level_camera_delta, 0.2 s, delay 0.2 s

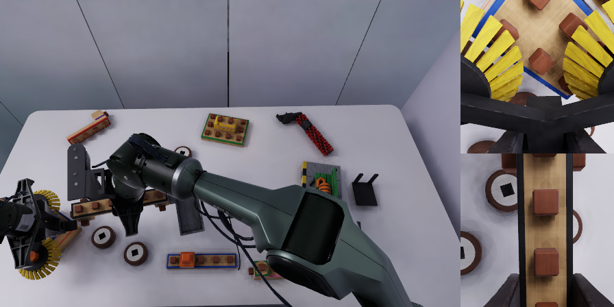R -222 557 251, -38 92 13, -22 -23 95, 31. L -374 589 209, 13 97 22, -24 -19 95, 28. Camera 704, 0 83 55, 100 0 0

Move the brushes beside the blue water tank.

R495498496500499502470 L496493503502499502472
